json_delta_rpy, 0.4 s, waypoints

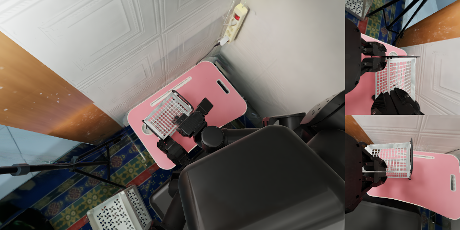R 299 -84 171, 27 3 -96, -96 -11 -27, 2. L 296 23 108, 76 7 -65, 10 -100 0, 5. Camera 173 48 1153, 18 -14 -97, -65 -76 -1

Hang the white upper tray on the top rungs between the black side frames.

{"right": {"position": {"x": -2.5, "y": -2.4, "z": 0.6}, "rotation": {"roll": -0.4, "pitch": 0.4, "yaw": 0.0}, "grip": 0.22}, "left": {"position": {"x": -1.1, "y": -0.4, "z": -0.2}, "rotation": {"roll": 0.0, "pitch": 0.0, "yaw": -0.1}, "grip": 0.32}}
